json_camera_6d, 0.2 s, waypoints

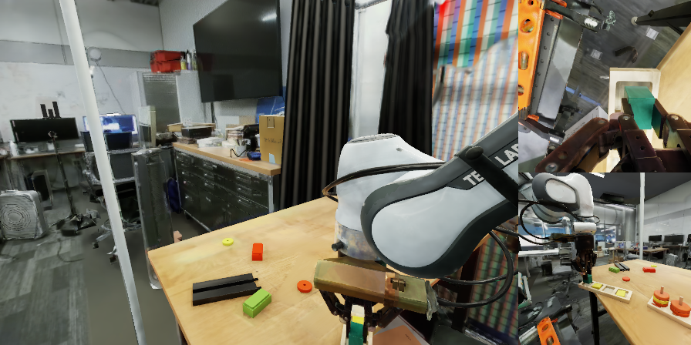R 173 281 459, 4 97 25, -92 -6 39, 24. Camera 436, -3 -97 -24
{"arm": {"position": [0.173, 0.281, 0.459], "rotation": [-0.393, 0.244, -0.886, -0.918, -0.059, 0.391], "gripper": 0.024}}

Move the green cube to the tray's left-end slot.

{"arm": {"position": [0.170, 0.281, 0.461], "rotation": [-0.412, 0.234, -0.881, -0.910, -0.068, 0.408], "gripper": 0.000}}
